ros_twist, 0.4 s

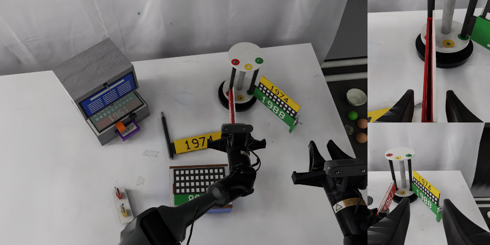R 246 -306 310, 97 -4 -25, -4 -100 -1, 33. L 422 -172 86, 87 -12 -48, -13 -99 1, 32. Camera 3 7 944, 47 -3 -88, -11 -99 -2

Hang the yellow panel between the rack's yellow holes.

right_twist: {linear: {x: 0.000, y: 0.000, z: 0.000}, angular: {x: 0.00, y: 0.00, z: 0.00}}
right_gripper: {position: 0.034}
left_twist: {linear: {x: -0.073, y: 0.056, z: 0.089}, angular: {x: 0.01, y: 0.14, z: 0.09}}
left_gripper: {position: 0.034}
